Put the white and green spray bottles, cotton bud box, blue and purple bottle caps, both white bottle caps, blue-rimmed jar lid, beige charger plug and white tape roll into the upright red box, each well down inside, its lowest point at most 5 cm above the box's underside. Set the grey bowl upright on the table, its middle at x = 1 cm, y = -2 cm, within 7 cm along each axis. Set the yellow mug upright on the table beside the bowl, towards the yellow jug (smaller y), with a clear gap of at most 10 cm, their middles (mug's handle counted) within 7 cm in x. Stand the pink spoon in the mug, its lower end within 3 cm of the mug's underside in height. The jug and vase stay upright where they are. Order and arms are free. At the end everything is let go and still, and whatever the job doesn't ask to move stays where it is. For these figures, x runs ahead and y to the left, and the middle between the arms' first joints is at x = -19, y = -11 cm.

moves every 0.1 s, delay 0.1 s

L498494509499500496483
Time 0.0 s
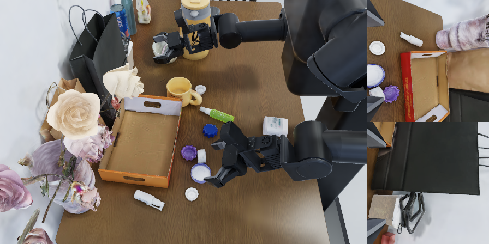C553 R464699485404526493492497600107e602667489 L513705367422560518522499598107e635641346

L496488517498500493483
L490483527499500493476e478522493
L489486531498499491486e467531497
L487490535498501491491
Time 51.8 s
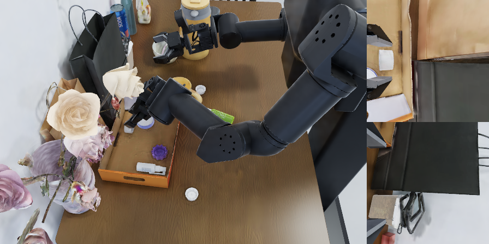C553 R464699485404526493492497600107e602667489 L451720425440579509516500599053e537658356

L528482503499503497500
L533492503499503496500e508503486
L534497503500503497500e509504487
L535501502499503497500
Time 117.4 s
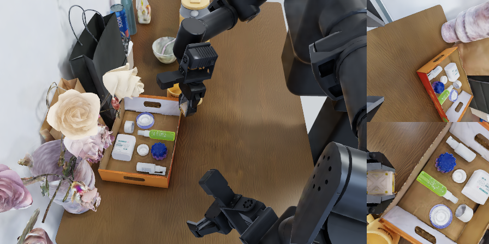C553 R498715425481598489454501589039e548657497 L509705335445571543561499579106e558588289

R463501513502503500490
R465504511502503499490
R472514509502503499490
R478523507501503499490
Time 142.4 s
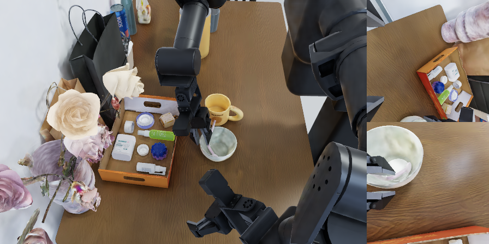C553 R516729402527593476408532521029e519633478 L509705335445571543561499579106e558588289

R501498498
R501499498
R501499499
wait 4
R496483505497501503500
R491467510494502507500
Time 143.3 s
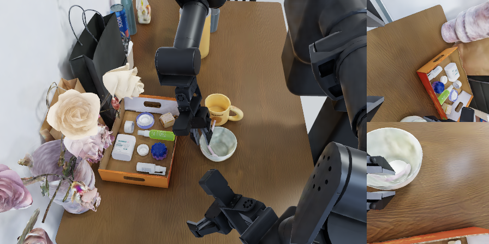C553 R517726402526593474407532521029e520632483 L509705335445571543561499579106e558588289

R492464517491503510500
R500468520489504512500
R511478524488504512500
R518485524488504512500
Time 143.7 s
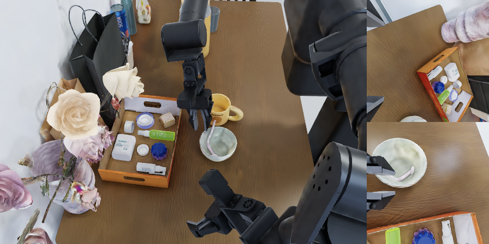C553 R514714408511592461404520522029e523631500 L509705335445571543561499579106e558588289

R522493524489504512500e541508554
R522498521490503509500e540507544
R521500517492502506500
R513501510497501503500
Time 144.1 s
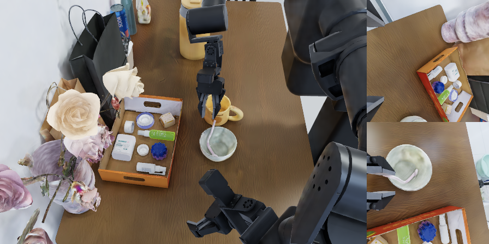C553 R521710417493584446403507524029e537632521 L509705335445571543561499579106e558588289

R511502508498501503505
R509500507496502504505
R511503510496502503500
R509502508497501502500
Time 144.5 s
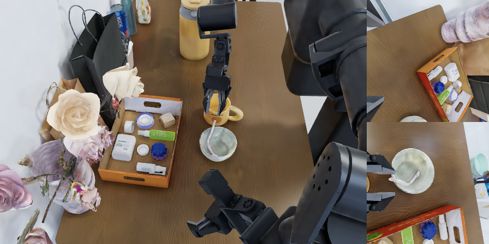C553 R524710420487580442403503526033e543632528 L509705335445571543561499579106e558588289

R509502507498501502500
R508501506498501503500
R508502506498501502500
R507502506498501502500
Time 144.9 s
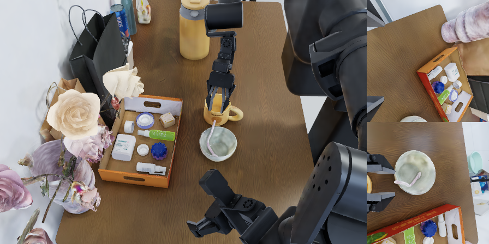C553 R527710422483578439404500527033e548631531 L509705335445571543561499579106e558588289

R505502504
R504502502
hold
hold
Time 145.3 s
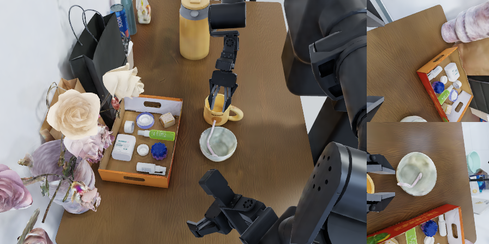C553 R528711423482577439404499527033e549632532 L509705335445571543561499579106e558588289

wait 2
R498508493
R497514488500499500500
R498515488
R499513491
R498511492
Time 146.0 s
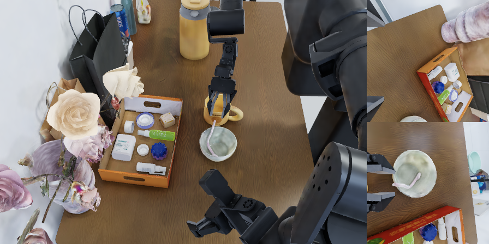C553 R527715419482577438404499527033e548634529 L509705335445571543561499579106e558588289

R498509493
R498508494
R498507495
R498507496
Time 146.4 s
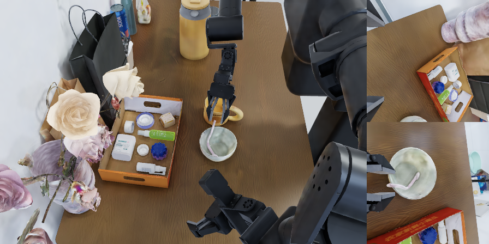C553 R526719416483577438404499526033e546637526 L509705335445571543561499579106e558588289

R499507496
R499506495
R499504497500499500466
R499502499500499500466
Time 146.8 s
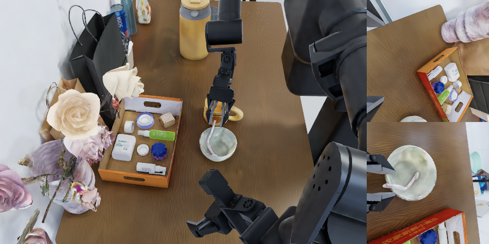C553 R526720415483577438403499526028e546638524 L509705335445571543561499579106e558588289

R499501501500500500478
R499500500500500500486
R499501501500500500486
R499501501500500500486
hold
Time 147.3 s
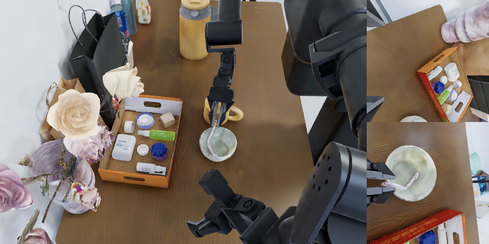C553 R526721415483576438403500526014e546638524 L509705335445571543561499579106e558588289

hold
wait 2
R500482501502500500490
R500465501504500500490
R497449497504500501490
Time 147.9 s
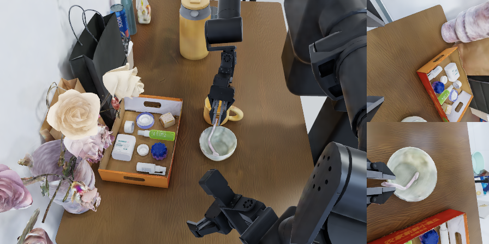C553 R527715416484579441403500526014e544636525 L509705335445571543561499579106e558588289

R496445497504500501490
R497448503504499501490
R498453509505499501490
R499465517507499502490e495489504
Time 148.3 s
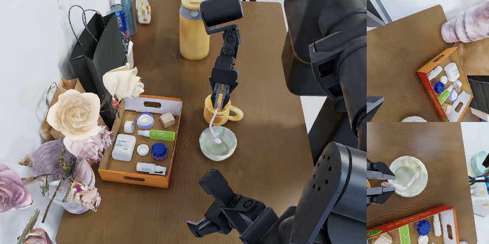C553 R527697419485584449404499526014e540630526 L509705335445571543561499579106e558588289

R499474520507499502490e499490505
R503483524507500500490
R502488527507500501490
R502493530507500501490
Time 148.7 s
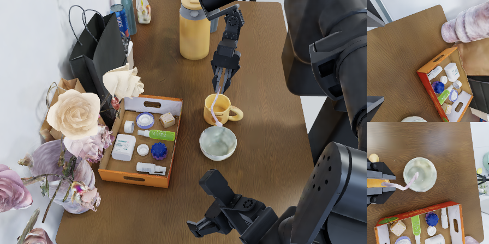C553 R528690428485589457403495525014e539626528 L509705335445571543561499579106e558588289

R504496530507500501490
R502497518504500501490
R502498514503499500490
R503498518504499500490
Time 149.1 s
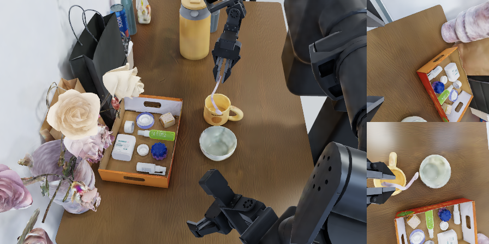C553 R529689439484593466403493525014e541621532 L509705335445571543561499579106e558588289

R503498519505500500490
R502498510
R501498507502499500490
R502499509
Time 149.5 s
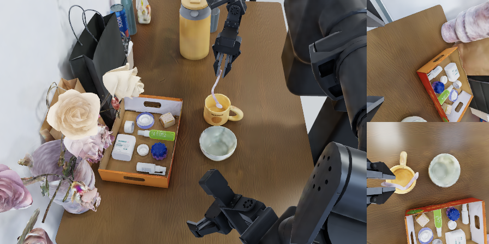C553 R529689444484594471403491524014e542619534 L509705335445571543561499579106e558588289

R503499508502500500490e500489504
R503499507e498489503
R501499507502499501490
R501498507
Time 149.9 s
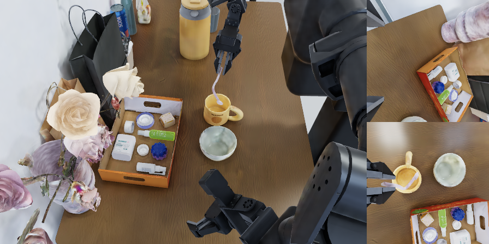C553 R530689448484595473403491524014e543616536 L509705335445571543561499579106e558588289

R502498506502500500490
R502499505
hold
hold
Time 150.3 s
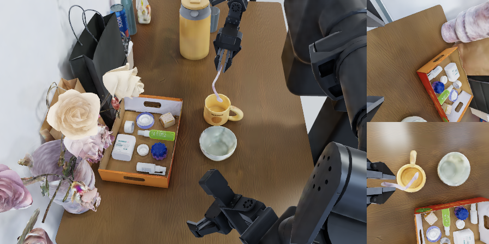C553 R530689450484596475404490524014e543615536 L509705335445571543561499579106e558588289

hold
hold
R502509498
R503519497
R506527497
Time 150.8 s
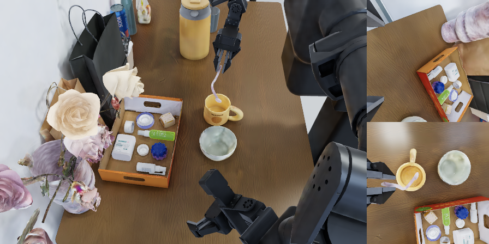C553 R530692450483595475404489524014e544617536 L509705335445571543561499579106e558588289

R505529498
R505518499
R505516500
R501518499
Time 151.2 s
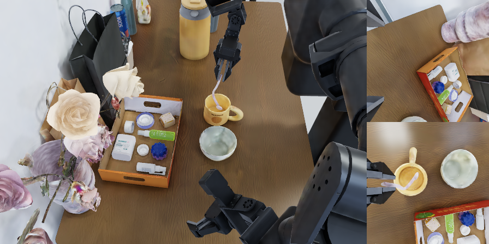C553 R531700449483595475403489524014e545620535 L509705335445571543561499579106e558588289

R503519500
R503511499
R503510499
R501510499
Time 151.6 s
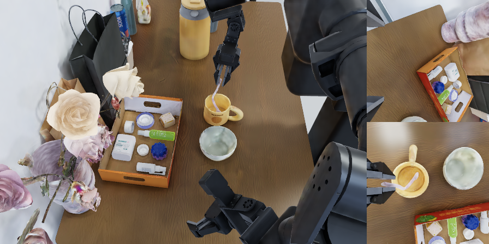C553 R531706449484596475403490524014e546622535 L509705335445571543561499579106e558588289

R502510500
R502508499
R502508499
R501509499
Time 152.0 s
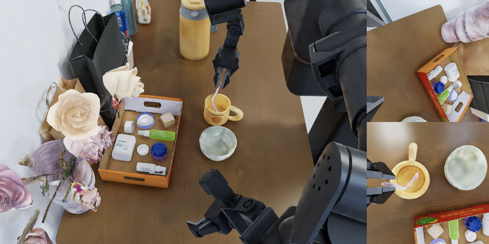C553 R531709449484595475403490524014e546624535 L509705335445571543561499579106e558588289

R501509500
R502505499
R502502499500500499527
R501501499500500500527
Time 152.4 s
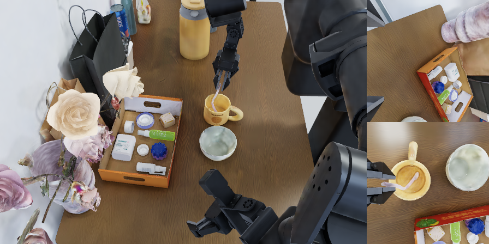C553 R531711449484596475403490524016e546625534 L509705335445571543561499579106e558588289

R500501500500500500522
R501501500500500500506
hold
hold
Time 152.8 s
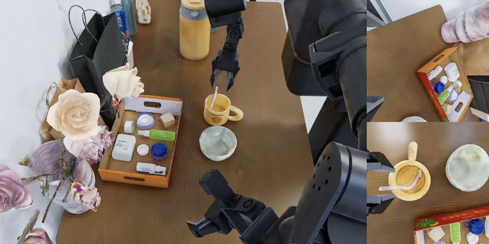C553 R531712449484596475403490524039e546625534 L509705335445571543561499579106e558588289

hold
hold
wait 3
R501483502500500500514
R503467505500500500514
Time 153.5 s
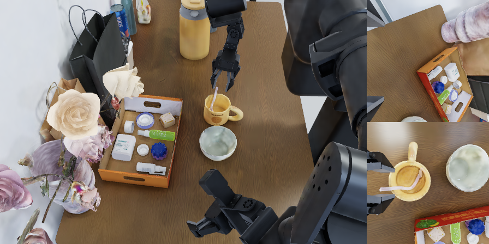C553 R533710450485596476403491524043e547623535 L509705335445571543561499579106e558588289

R500462509499499502526
R502467514500500502519
R506474519500500501531
R506480521500500501522
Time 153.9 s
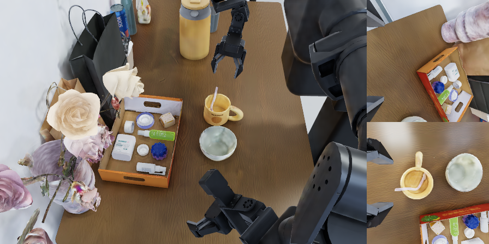C553 R535697455485596475403491523074e551617540 L509705335445571543561499579106e558588289

R505487518500500501532
R502492511500500501522
R503494507500500500514
R503495506
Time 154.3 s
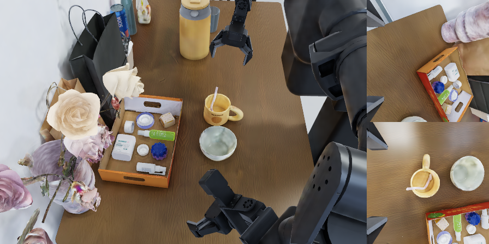C553 R537693460485596475403491524107e558611545 L509705335445571543561499579106e558588289

R502496507
R502496506
R502496506
R501497503
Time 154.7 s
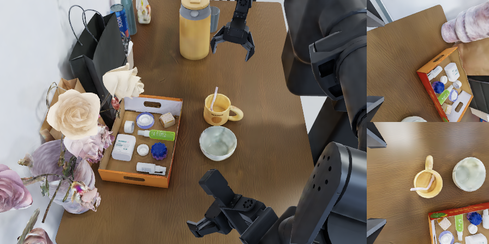C553 R538692463485596475403491524107e561609547 L509705335445571543561499579106e558588289

R500498501
hold
hold
hold
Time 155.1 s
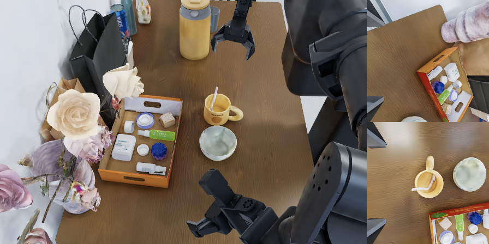C553 R538692463485596475403491524107e562608547 L509705335445571543561499579106e558588289

hold
hold
hold
hold
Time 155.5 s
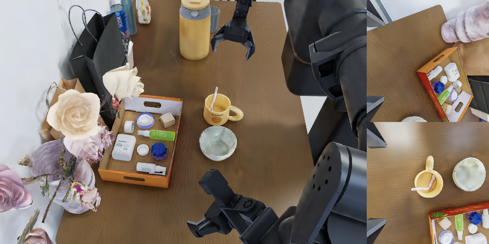C553 R538692463485596475403491524107e562608547 L509705335445571543561499579106e558588289

hold
hold
hold
hold
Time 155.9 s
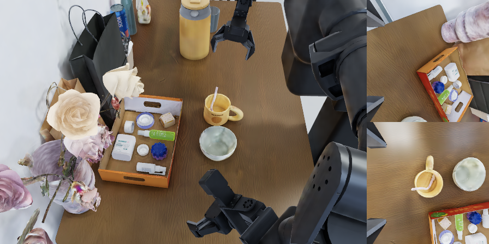C553 R538692463484596475403490524107e562608547 L509705335445571543561499579106e558588289

hold
hold
hold
hold
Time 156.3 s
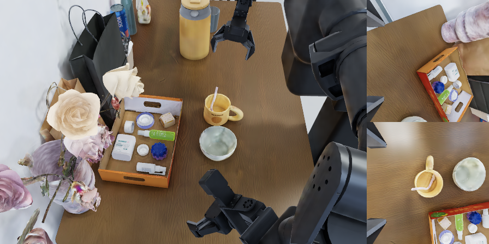C553 R538692463484596475403490524107e562608547 L509705335445571543561499579106e558588289

done
